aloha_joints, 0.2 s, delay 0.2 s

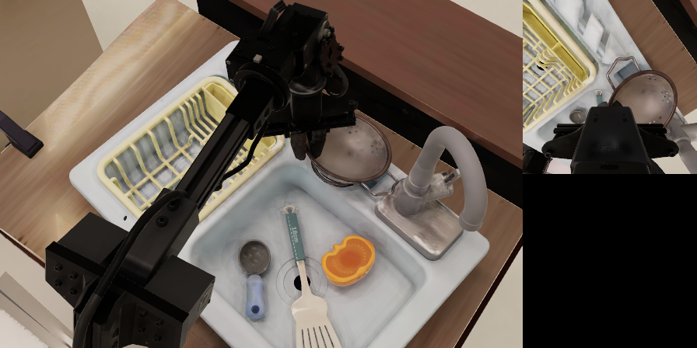R joints 7 24 -20 -6 92 -36, 381 24 134, -11 -15 -98, 67 -74 4, 7. Camera 82 -127 746, 36 25 -90, 57 -82 0
[0.122, 0.424, -0.356, -0.112, 1.606, -0.623, 0.13]

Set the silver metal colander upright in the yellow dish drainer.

[0.417, 0.126, -0.026, -0.161, 1.466, -0.297, 0.00]
